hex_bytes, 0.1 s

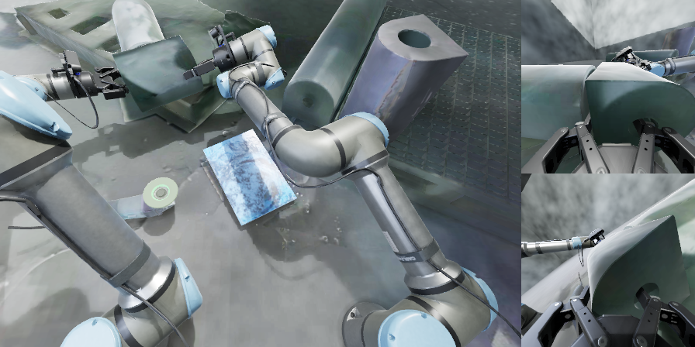R -245 541 686, -92 24 -31, -15 53 84, 88. L -425 555 676, 84 25 49, 51 0 -86, 76. Camera 745, 2 87 49, 100 -2 0

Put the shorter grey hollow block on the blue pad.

80080080080080080000F8008008008008008002F4
